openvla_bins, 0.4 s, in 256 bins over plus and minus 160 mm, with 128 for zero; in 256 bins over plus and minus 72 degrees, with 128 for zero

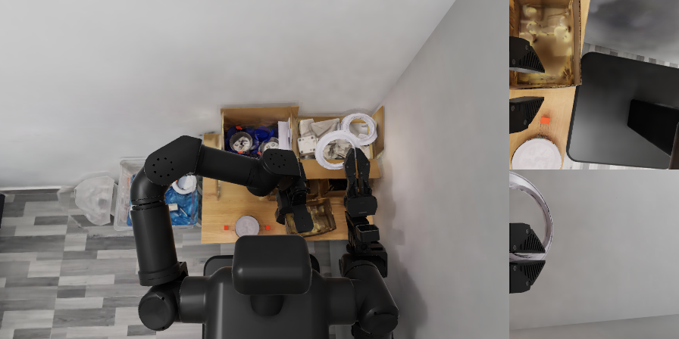R 274 -46 865, -14 -97 -18, 99 -13 -7, 9. L 113 165 1054, 5 50 87, -99 17 -4, 31. Camera 1176, -1 -31 -95

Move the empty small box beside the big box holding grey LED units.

128 128 128 128 128 128 0 127 134 145 128 128 128 0
